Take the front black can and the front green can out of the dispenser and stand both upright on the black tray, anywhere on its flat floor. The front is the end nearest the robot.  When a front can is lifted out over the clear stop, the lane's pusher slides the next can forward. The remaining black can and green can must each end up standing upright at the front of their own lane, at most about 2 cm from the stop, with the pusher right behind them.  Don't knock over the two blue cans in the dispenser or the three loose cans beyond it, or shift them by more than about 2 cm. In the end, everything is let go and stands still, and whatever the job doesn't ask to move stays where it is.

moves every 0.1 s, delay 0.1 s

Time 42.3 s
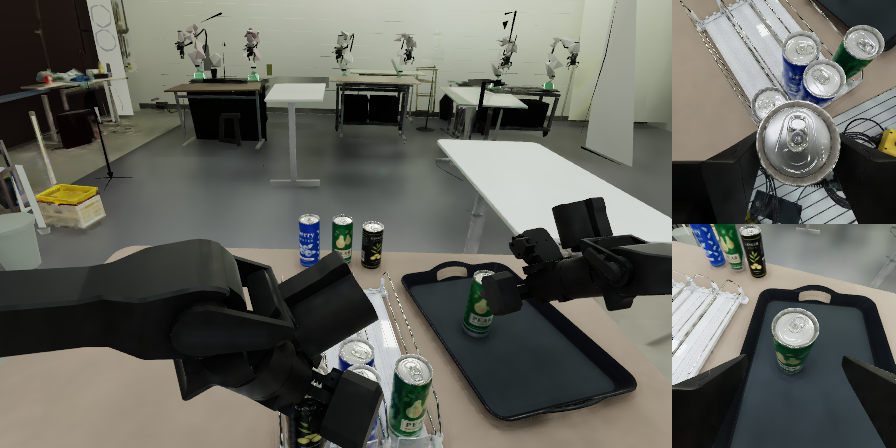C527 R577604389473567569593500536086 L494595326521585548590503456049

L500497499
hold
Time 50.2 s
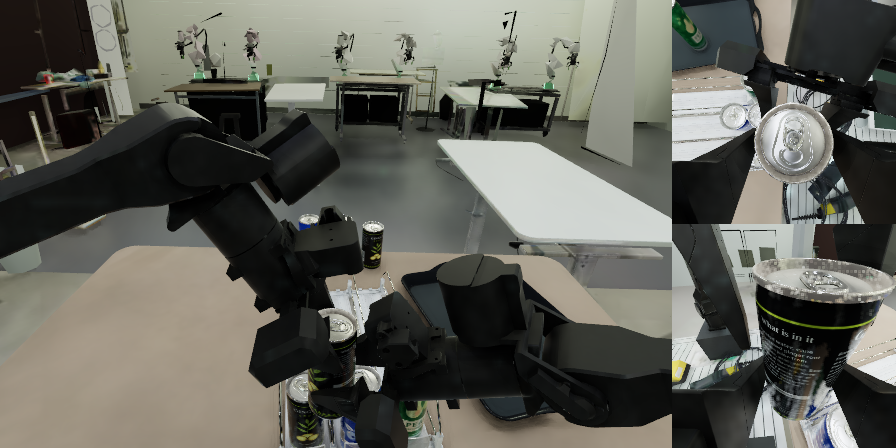C527 R498586325410538522524501597048 L502575325552585500504498400062

hold
L494501500500500500512
L489500500500500500512
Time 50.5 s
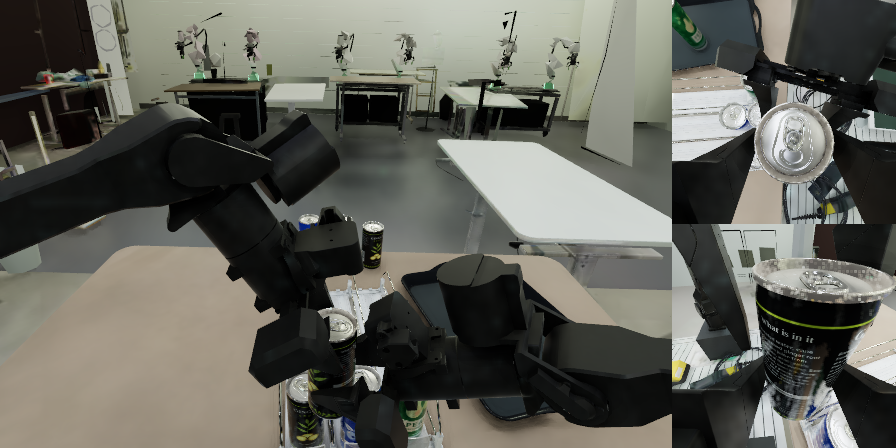C527 R498586325410538522524501597048 L501575325552585500504498400067

L488500499500500500507
L490500500
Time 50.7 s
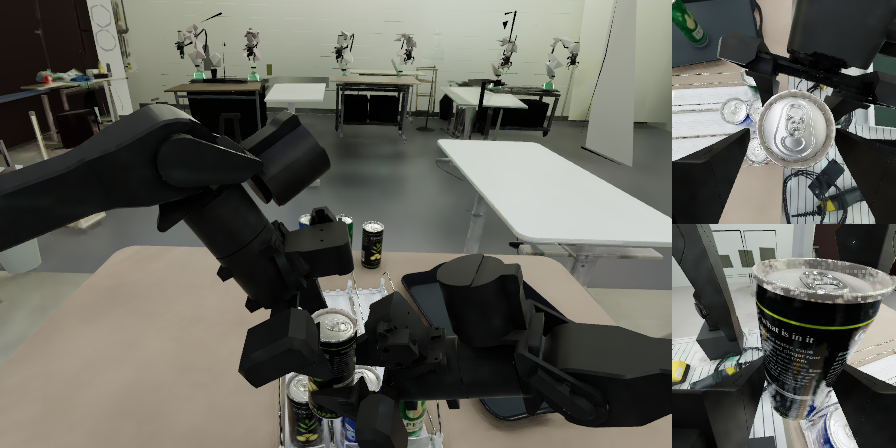C527 R498586325410538522524501597048 L498575325552585500505498400075

L490496499
L489493500
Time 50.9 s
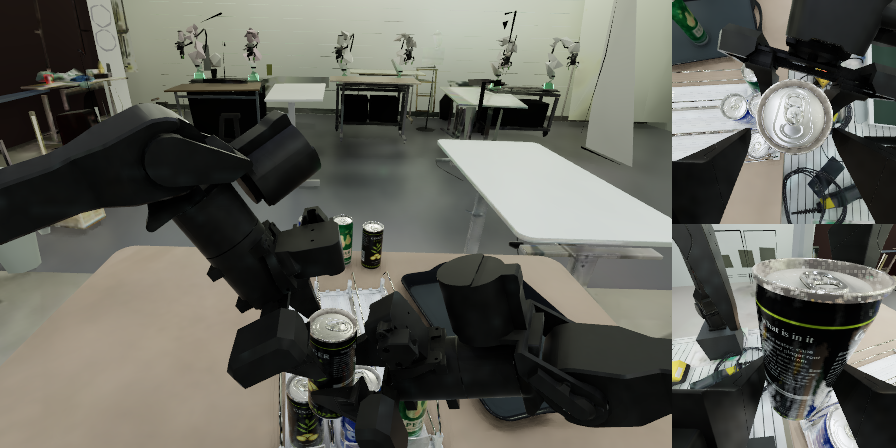C527 R498586325410538522524501597048 L497575325552585500504498400075

L488491500
L487491499
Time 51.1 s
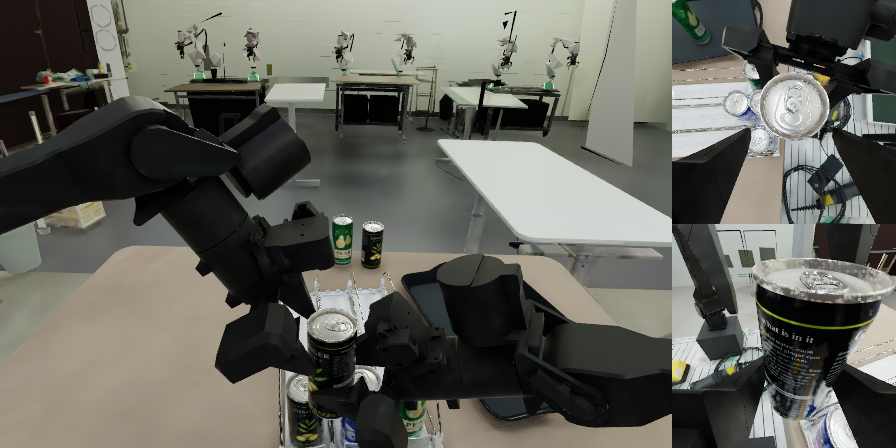C527 R498586325410538522524501597048 L495574325552585500504498400075

L487491499
L487491500
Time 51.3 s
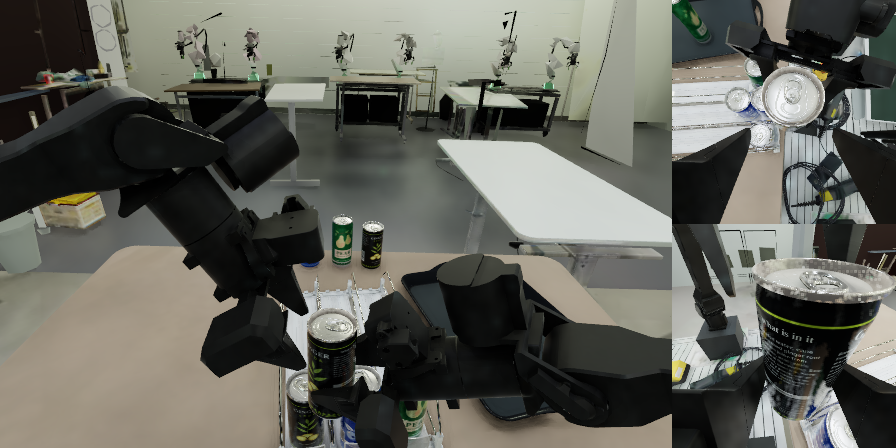C527 R498586325410538522524501597048 L492571325552585500504498400075

L492494499
L497497499
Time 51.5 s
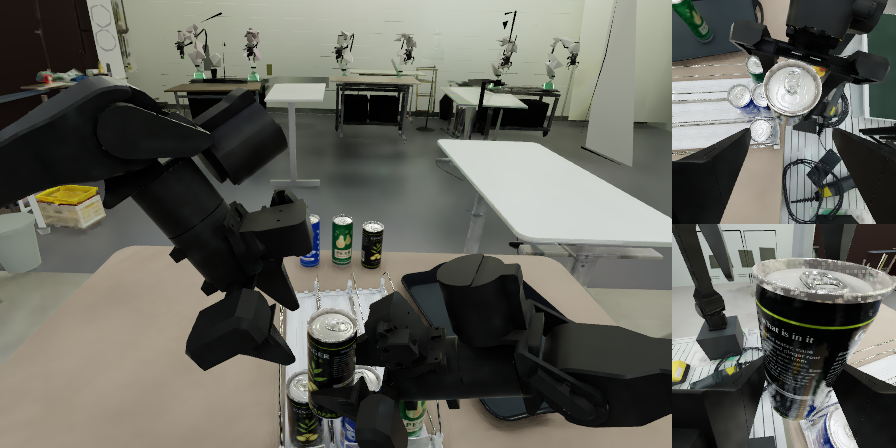C527 R498586325410538522524501597048 L490570325552585500505498400075

hold
hold
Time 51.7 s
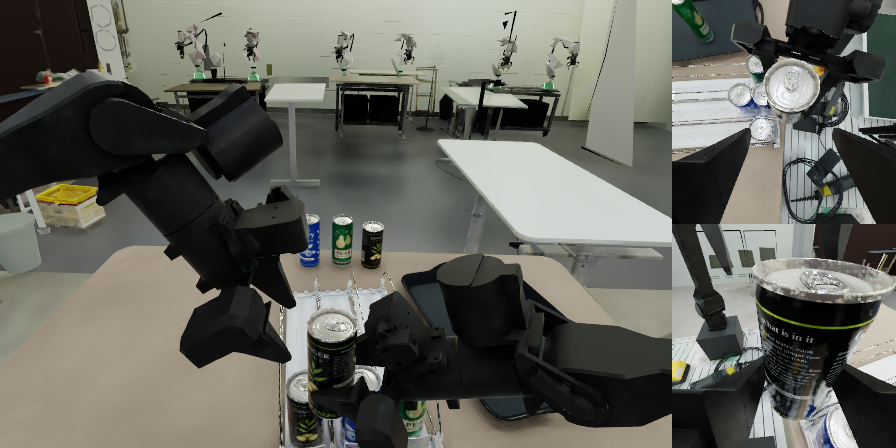C527 R498586325410538522524501597048 L490570325552585500504498400075

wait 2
R504500506500502500490
R515503522500507500490
R530506544500514500490
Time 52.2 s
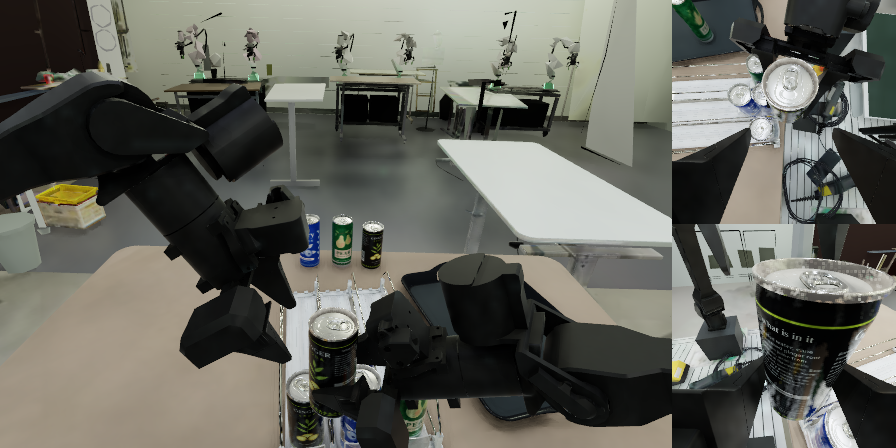C527 R500587328411538525527501596048 L490570325552585500504498400075

R548509562500521500490
R564511571500526500490
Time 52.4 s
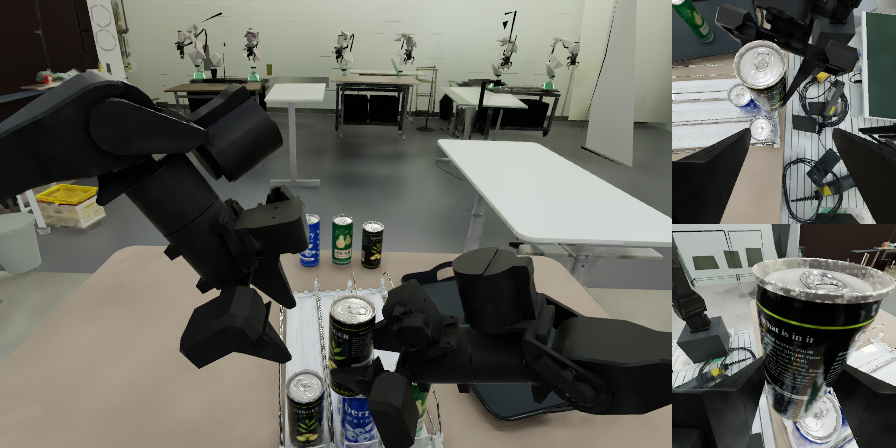C527 R508588339415538536540501592048 L490570325552585500504498400075

R579513573500529500490
R590513568500531500490
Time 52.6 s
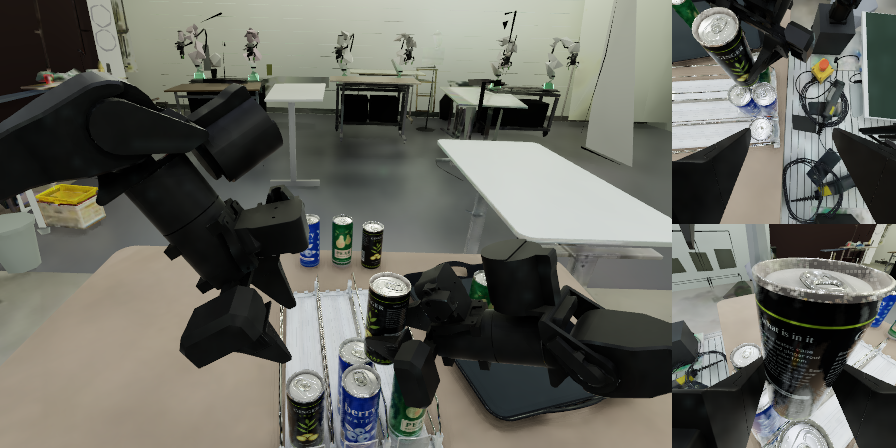C527 R523591355424538553557501582048 L490570325552585500504498400075

R596513559500531500490
R597514547500530500490
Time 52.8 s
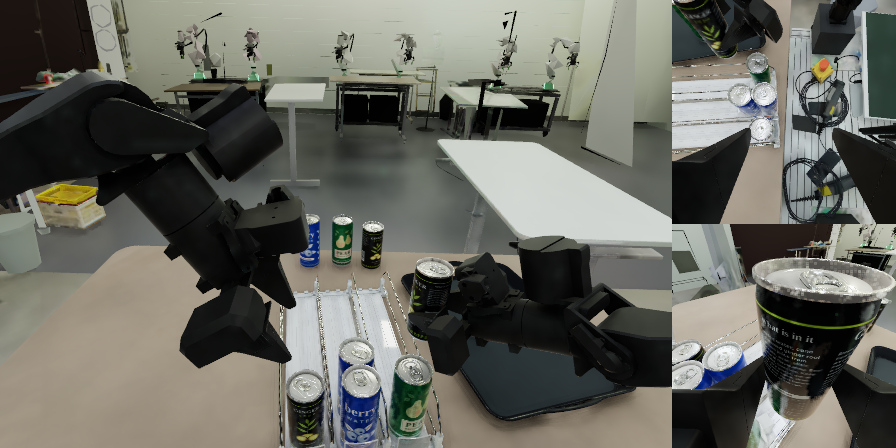C527 R538593364434538565570501571048 L490570325552585500504498400075

R592513534500527500490
R579510522500523500490
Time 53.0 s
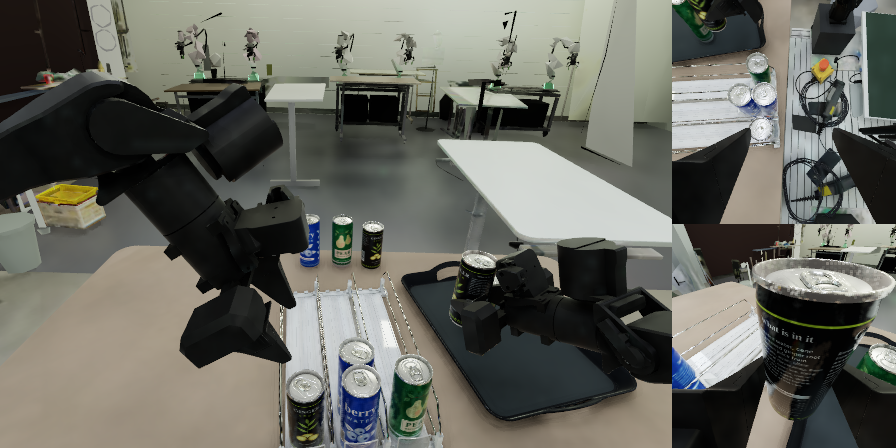C527 R557595373449538577583501555048 L490570325552585500504498400075

R561507512500518500490
R537505506500511500490
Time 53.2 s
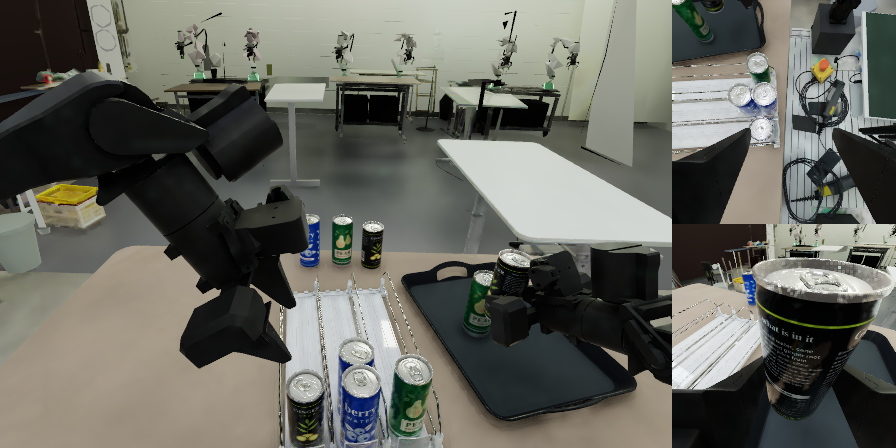C527 R575597378463538585592500539048 L490570325552585500504498400075

R514502502500504500490
R502500500
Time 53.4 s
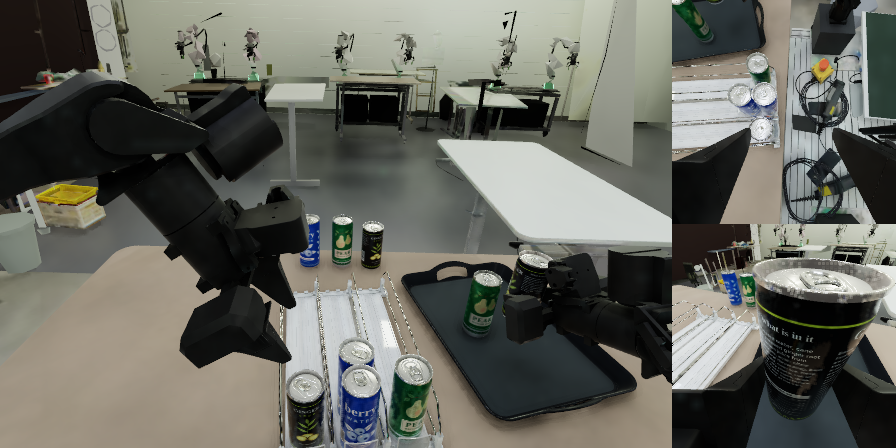C527 R578598378467538586593500536048 L490570325552585500504498400075

hold
hold
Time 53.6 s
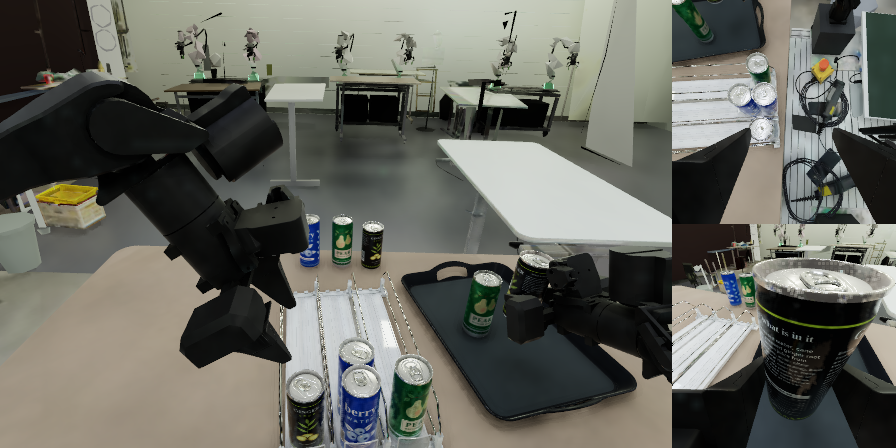C527 R578598378467538586593500536048 L490570325552585500504498400075

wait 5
R500503501
R500514504
R499527505
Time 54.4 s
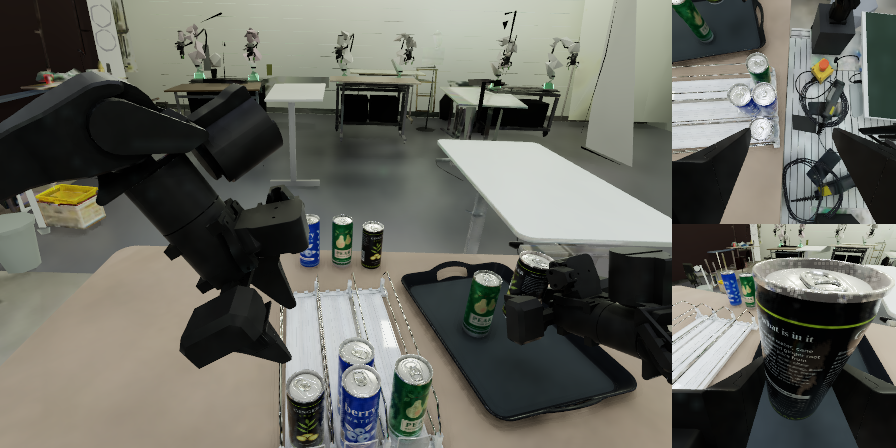C527 R578600379467538586593500536048 L490570325552585500504498400075

R499538505
R499542502
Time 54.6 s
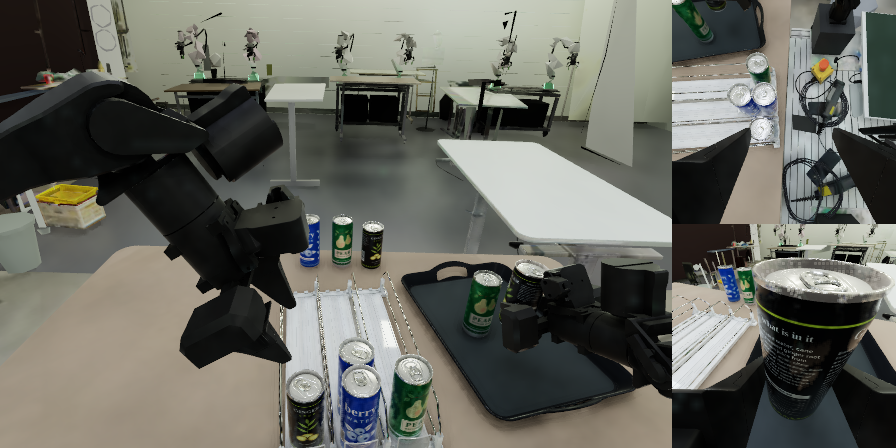C527 R578605379467538586593500536048 L490570325552585500504498400075

R500541499
R501538496
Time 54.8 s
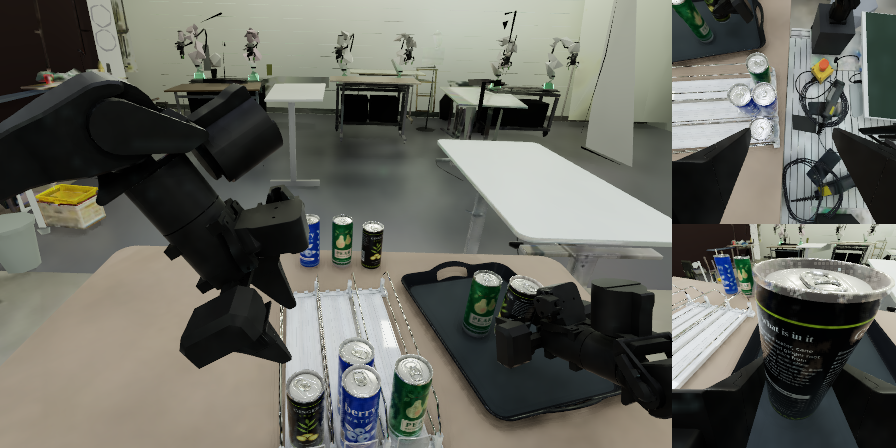C527 R578615379467538586593500536048 L490570325552585500504498400075

R501530495
R501518496
